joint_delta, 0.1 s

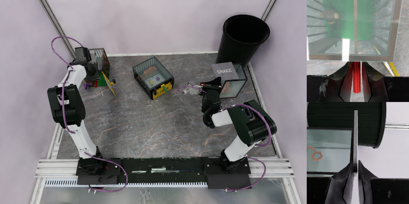R joints 20 95 24 69 33 -91, 393 -293 182, 97 -23 -2, 2 1 100, 6. L joints 7 113 88 -31 1 2, 477 365 111, 57 5 -82, 9 -100 0, 14. Camera -176 1 949, 50 4 -86, 0 -100 -4

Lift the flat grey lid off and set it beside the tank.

R500500500500500500494 L519502505492501499486
